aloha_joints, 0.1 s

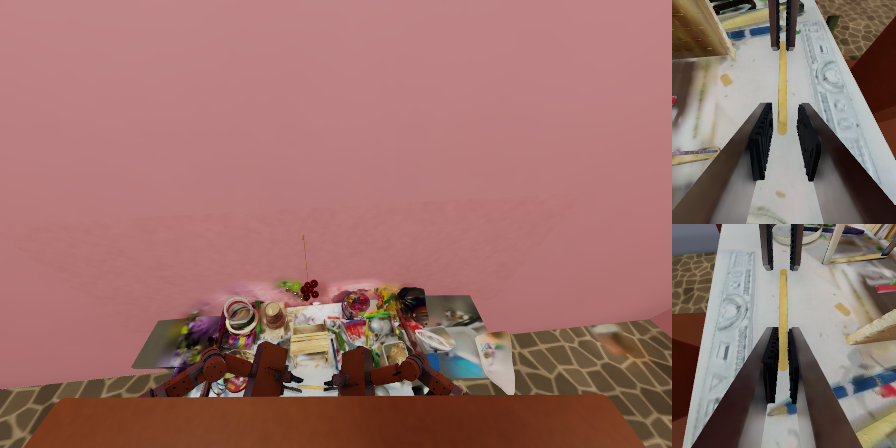R joints 110 -77 -141 -76 63 50 -61, 257 15 17, 4 71 -70, 100 -5 1, 7. L joints -84 -69 137 -103 -46 54 58, 261 115 21, -4 -70 -71, -100 6 0, 19. Torso joints 90. Base. Camera 55 1 871, 75 -1 -66, -1 -100 1
[-1.458, -1.203, 2.398, -1.803, -0.810, 0.948, 1.018, 0.22, 1.916, -1.338, -2.464, -1.324, 1.105, 0.872, -1.073, 0.08, 0.090, 0.000, 0.000, 0.000]

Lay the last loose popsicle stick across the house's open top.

[-1.461, -1.207, 2.398, -1.793, -0.811, 0.944, 1.022, 0.22, 1.916, -1.338, -2.464, -1.324, 1.105, 0.872, -1.073, 0.03, 0.090, 0.000, 0.000, 0.000]
